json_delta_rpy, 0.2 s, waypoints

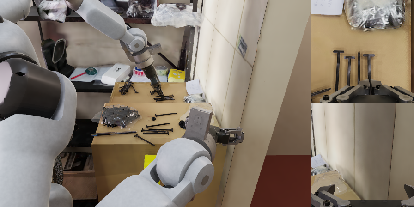R 425 -334 198, 93 28 -24, 28 -96 -1, 102. L 662 86 23, 32 -27 -91, -64 -77 1, 3. Camera -141 -630 595, 63 60 -49, 69 -72 1

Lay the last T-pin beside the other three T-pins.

{"left": {"position": {"x": 1.8, "y": 0.5, "z": -5.3}, "rotation": {"roll": 0.2, "pitch": -0.4, "yaw": 0.0}, "grip": 0.00}}
